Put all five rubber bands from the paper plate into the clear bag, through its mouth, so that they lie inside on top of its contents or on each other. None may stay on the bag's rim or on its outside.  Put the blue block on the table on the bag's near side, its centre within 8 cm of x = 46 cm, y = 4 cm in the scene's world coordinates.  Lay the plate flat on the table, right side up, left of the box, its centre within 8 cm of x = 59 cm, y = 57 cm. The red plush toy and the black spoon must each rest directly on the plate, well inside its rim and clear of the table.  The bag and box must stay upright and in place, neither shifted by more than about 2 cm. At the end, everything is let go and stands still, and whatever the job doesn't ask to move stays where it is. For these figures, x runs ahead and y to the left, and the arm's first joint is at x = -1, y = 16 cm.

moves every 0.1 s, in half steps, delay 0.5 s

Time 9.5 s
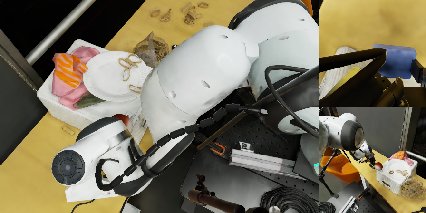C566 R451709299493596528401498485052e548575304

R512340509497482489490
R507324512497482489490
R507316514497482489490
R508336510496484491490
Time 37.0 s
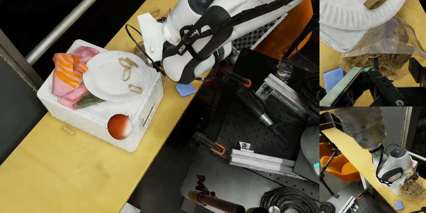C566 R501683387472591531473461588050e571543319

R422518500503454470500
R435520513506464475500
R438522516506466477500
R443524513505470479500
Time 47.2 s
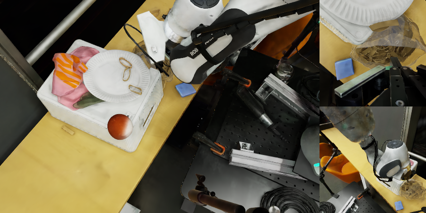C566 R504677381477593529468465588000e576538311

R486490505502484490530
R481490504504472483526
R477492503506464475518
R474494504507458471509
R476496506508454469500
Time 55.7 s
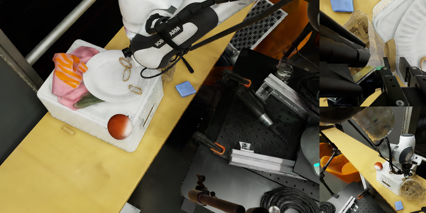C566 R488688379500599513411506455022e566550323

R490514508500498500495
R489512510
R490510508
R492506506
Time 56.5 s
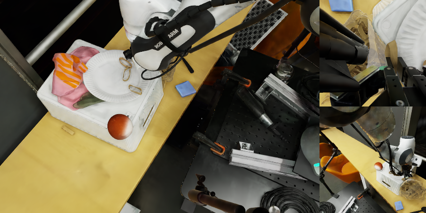C566 R487691380500599513411506454014e564552323

R502498499500500500486
R502498499500502500486
R502498499500502500489
R503498497500500500491
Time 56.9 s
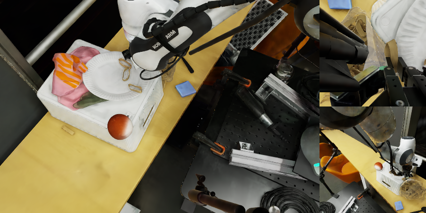C566 R486692381500599513411506454014e563553324

R502498499500500500491
R502498499500500500492
R502498499
R502498499
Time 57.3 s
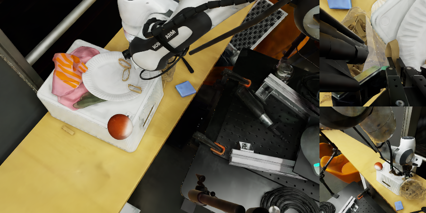C566 R486692381500599513411506454009e563553324

R502498499
R502498499
R502498499
R502498499
R502498499
R502498499
R502498499
R502498499
R502498499
R502498499
R502498499
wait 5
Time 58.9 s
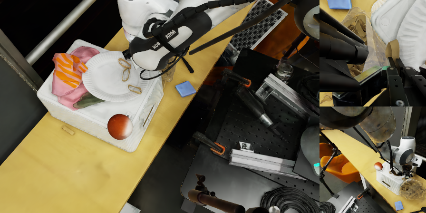C566 R486692381500599513411506454007e564553324

R500486500
R501474502
R506454501503504503493
R510440500505506503493
R522424503509512506493
R532414506514516510493
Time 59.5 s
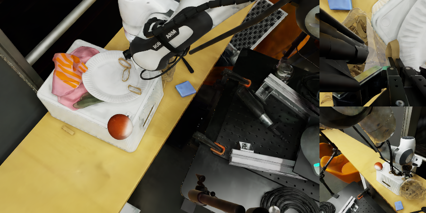C566 R487691380500599513411506454007e564552324

R552428513517522514493
R569444519520526517493
R579474523520526517493
R580496526520526517493
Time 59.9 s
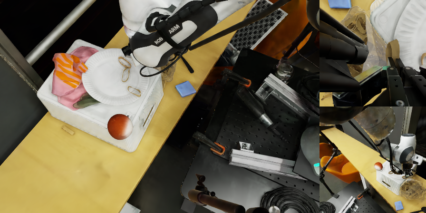C566 R486686380497599513411504455007e567549323

R558514522514518512493
R538524520508512508493
R514530518505506503493
R501534523506504501493
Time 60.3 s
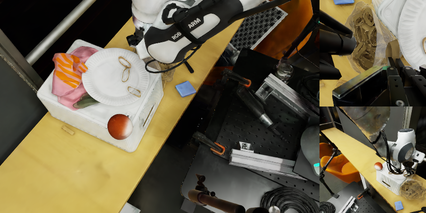C566 R490676383492598520407500463007e573542319

R494528523504504501493
R489532526
R486534525
R482532524
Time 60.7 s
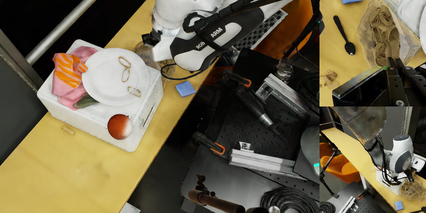C566 R501678385487595528404495472007e576539317

R480526522
R478526523
R478526523
R478528523
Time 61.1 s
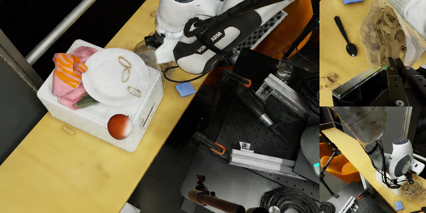C566 R502681386487595528404495472007e574541318

R478528523
R478528523
R478522521502502500514
R481518520502502500513
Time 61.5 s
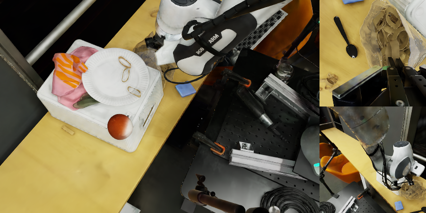C566 R502684387487595528404495472006e572542319

R481514518502502500512
R482510516
R484510517
R484510517
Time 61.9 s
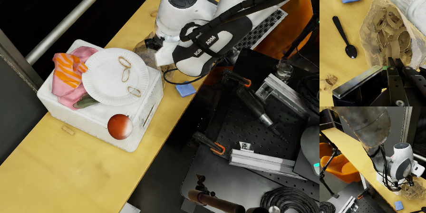C566 R502686388487595529404495472006e571544320

R486510515
R489510510
R495510505
R500510502
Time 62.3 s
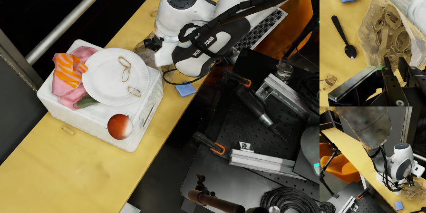C566 R502687388487595529404495472019e570545320

R502508499
R505508497
R505506497
R505506497
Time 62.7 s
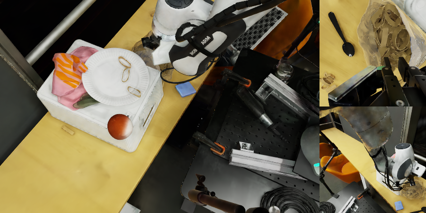C566 R500687390486595530404495472019e569546321

R505506497
R505506497
R505506497
R505506497
R505506497
R505506497
R505506497
R505506497
R505506497
R505506497
R509484490500502498490
R513462482500502498490
R515434473500500498493
R517408465
R506408458495514503540
R497422454490528506540
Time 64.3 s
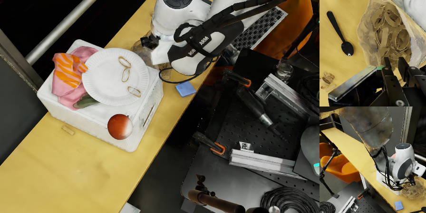C566 R499687391486594530404495473017e569546321

R486444455487540509540
R475464459487546509540
R465474465487550511540
R457480467487552511532
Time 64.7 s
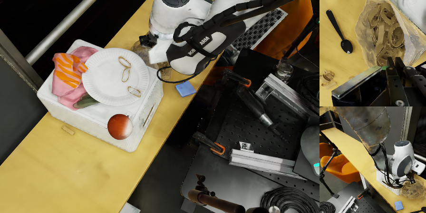C566 R497683390486594531404494474010e570545318

R453484474487552509523
R450488478489552510514
R447488481489552510505
R449488481489550510500
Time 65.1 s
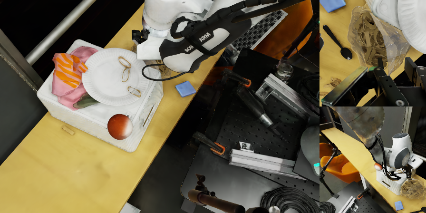C566 R493677384487595528401488493043e572542315

R464488487492538506500
R469486490495532505500
R477486494495528503500
R479484493495526503500
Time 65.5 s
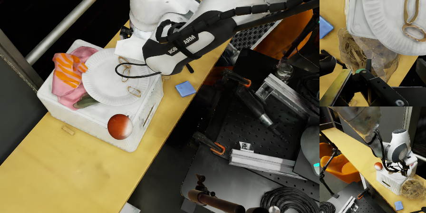C566 R485676379487596525404482521070e570543312

R483484494495522503500
R487484495498518501500
R489484495498516501500
R489484493498516501500
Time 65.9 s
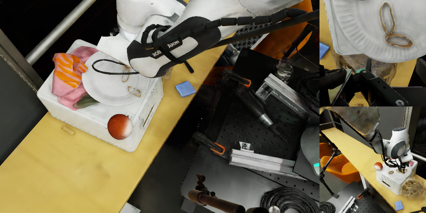C566 R478676377487597523411479540070e566546310

R489482493498518501500
R491482494498516501500
R497482497498510500500
R502482499
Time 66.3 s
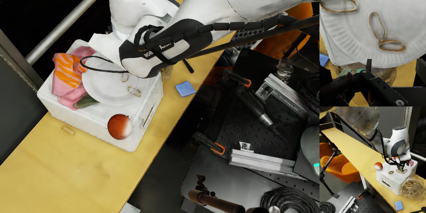C566 R475676376487597522416478550070e564548310

R506482501
R508482502
R508482500
R507484498
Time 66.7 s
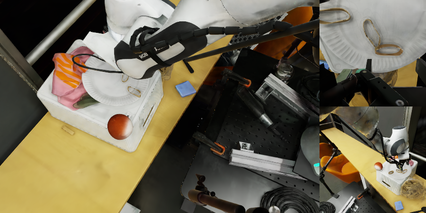C566 R472676375487597521421477556070e563549309

R505486495
R503490495
R505492495
R505494497
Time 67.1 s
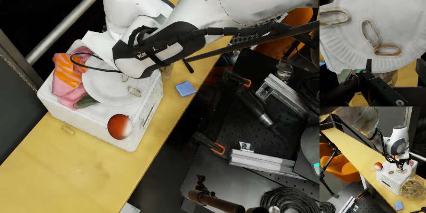C566 R472676375487597521421477557070e563550309

R505496497
R505498497
R505500497
R504502499
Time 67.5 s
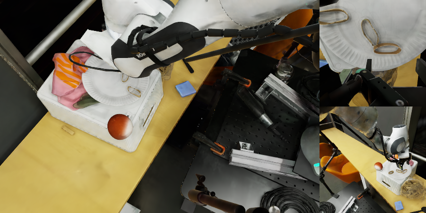C566 R472675375488597522422478558070e563549308

R504502499
hold
hold
hold
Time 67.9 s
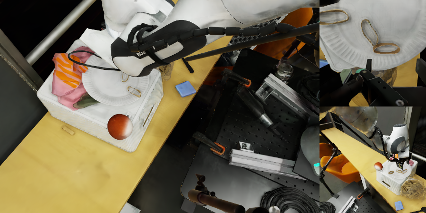C566 R472674375488597521422478558070e564549308

hold
hold
R495522503500500498500
R491542504499500496500
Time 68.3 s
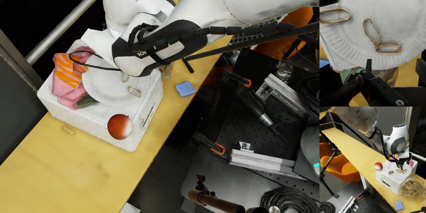C566 R473674375489597521422478558070e564549308

R491544504
R487554509
R482554514499502496500
R477548517
R477546519
R477544519
R477540517
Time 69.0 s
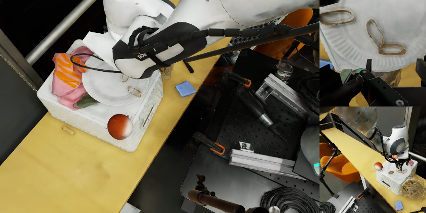C566 R474677374490597520421480558070e563550308

R478532515
R478532515
R478532515
R480534516
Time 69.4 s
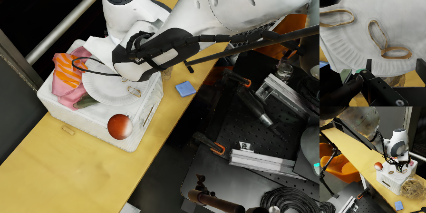C566 R474682374492598520422481559070e561552309

R480534516
R480530516502498500479
R480524516502498500479
R478520513501498502483
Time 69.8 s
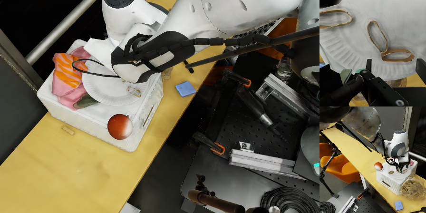C566 R474684375492598519422482560070e559554310

R480518514501498502492
R481518512
R483518512
R485516511
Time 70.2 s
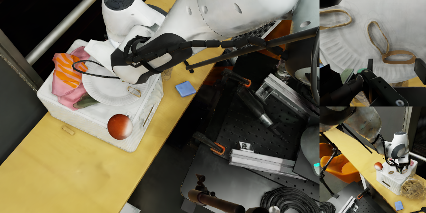C566 R473687375493598519422483560061e558556310

R487514509
R492508506
R496502501
hold
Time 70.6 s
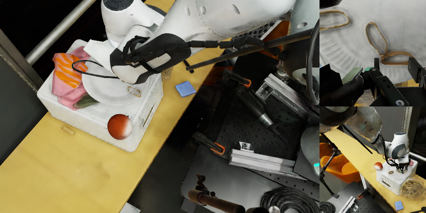C566 R473687376493598519422482560049e558557310

R500494498500500500494
R502494499500500500494
R505496497
R505496497
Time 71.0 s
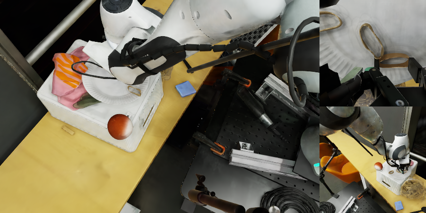C566 R471690377492598520422481559049e556559311

R505496497
R505496497
R505496497
R505496497
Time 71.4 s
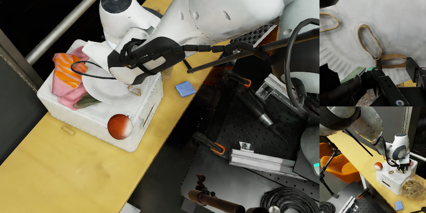C566 R470690377492598520421481559042e556560311

R505496497
R505496497
R505496497500500500485
R505498497500500500485
R505498497500500500489
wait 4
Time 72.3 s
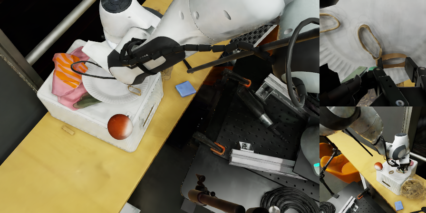C566 R470689377492598520422481559034e556559311

hold
hold
hold
hold
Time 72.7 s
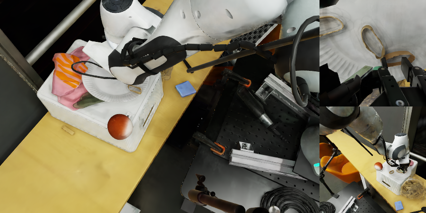C566 R471689376492598520422481559028e556559311

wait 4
R502486499
R503470497
R503470495500500498540
R503476495500500498540
R508488494499500498539
R510496494499500496530
R511498497499500496521
R509498498499500496512
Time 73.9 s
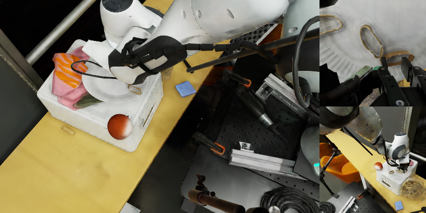C566 R471688377491597520422480559029e557558311

R507496498
R507496498
R504496499
hold
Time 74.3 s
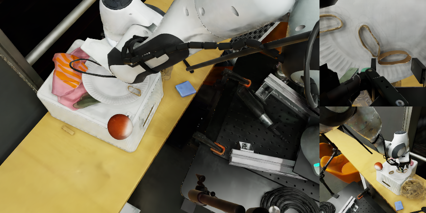C566 R470686376490597521422480559062e557557310

hold
hold
hold
hold
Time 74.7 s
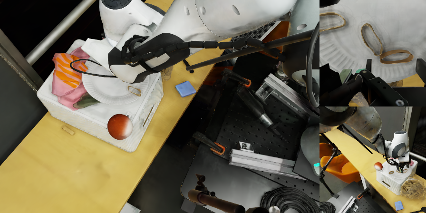C566 R471685376491598520421481558070e558556310

hold
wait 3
R496502501492494500500
R493502502485488503500
R491504504474478504500
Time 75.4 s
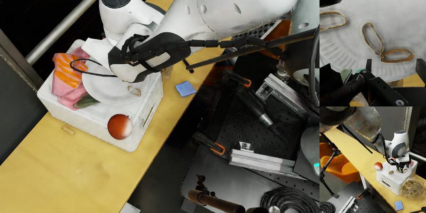C566 R472685376492598520421482559070e558556310

R484502506466472506500
R482500508466474506500
R478498507469476507500
R475508500478484507500
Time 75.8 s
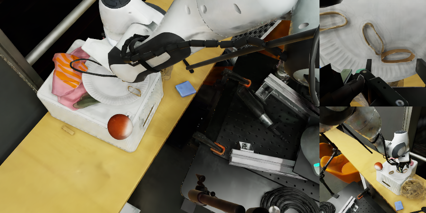C566 R472685376492598519421482559070e558556311

R473518493484488506500
R474524489490492506500
R473530491492494506500
R474536496495496505500
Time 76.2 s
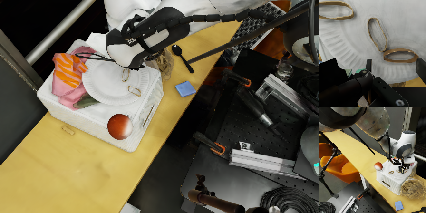C566 R473686377492599506415490552070e560556318

R475538502495498505500
R476536506494498507500
R475530508494498507479
R475522508496498507479
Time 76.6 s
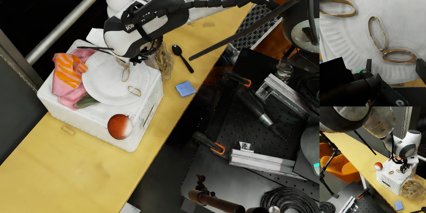C566 R472686377491600500413492548070e560556322

R475518508496498507483
R476516506496498507492
R476516506496498507500
R480516507497498505500
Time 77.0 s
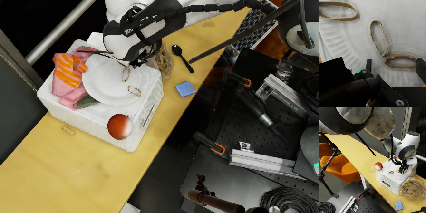C566 R472689376492600500413493548068e560558322

R486514507
R490508506
R495502503
hold
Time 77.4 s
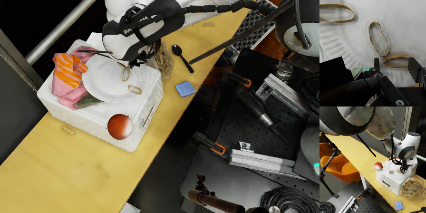C566 R471690376491600499413493548049e559559323

R500496498
R503496497502500500494
R505498497500500500494
R505498497
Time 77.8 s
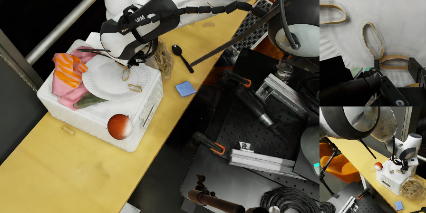C566 R469692377489599497412492547049e558561324

R507498498
R507498498
R507498498
R507498498
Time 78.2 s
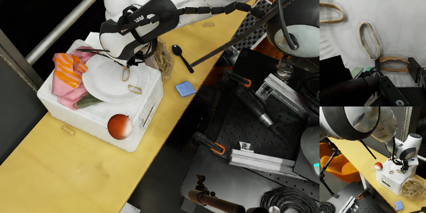C566 R468692377488599497412491547045e558561325

R505498497
R505496497
R502496499
R502496499500500500485
R502496499500500500485
R502496499500500500486
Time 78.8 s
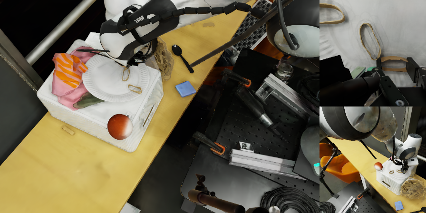C566 R469692377489599497412491547043e558561325

hold
hold
hold
hold
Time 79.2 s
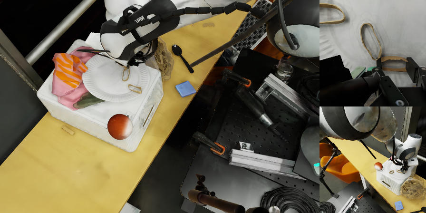C566 R469692377489599497412491547042e558561325

hold
hold
hold
hold
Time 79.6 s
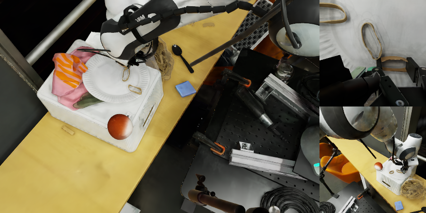C566 R469691377489599497412491547042e558560324

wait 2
R504472501
R508444502
R521424505503512503490
R535414507507522504490
R550422506509536506490
R556434505510544509490
R567450504512548511490
R573462505512552511490
R581472507512552511490
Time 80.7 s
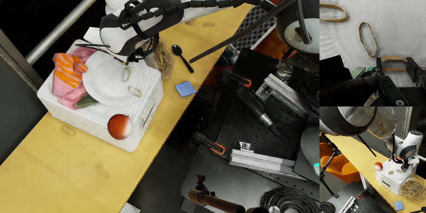C566 R469685377487599498413489549042e560557323

R584478508511552513490
R588486509511552513490
R592490510511552515490
R588496511511552515490
